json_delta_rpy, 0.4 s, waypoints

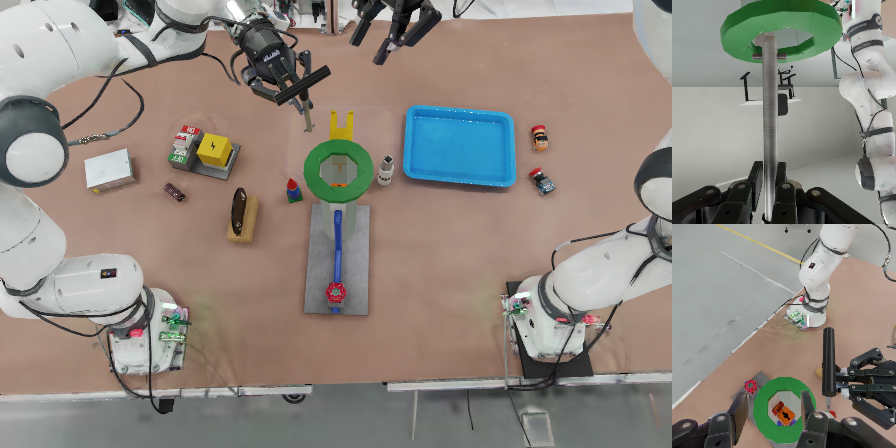R 276 -43 642, -42 49 -77, 76 65 0, 44. L 294 67 494, -83 -52 -18, 51 -85 10, 12. Camera -194 11 1120, 37 1 -93, -3 -100 -2

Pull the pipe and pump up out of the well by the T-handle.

{"right": {"position": {"x": -0.1, "y": -0.2, "z": -0.1}, "rotation": {"roll": 0.0, "pitch": 0.0, "yaw": -0.1}, "grip": 0.54}, "left": {"position": {"x": -35.0, "y": -34.9, "z": 2.8}, "rotation": {"roll": -1.3, "pitch": 7.4, "yaw": 6.6}, "grip": 0.00}}
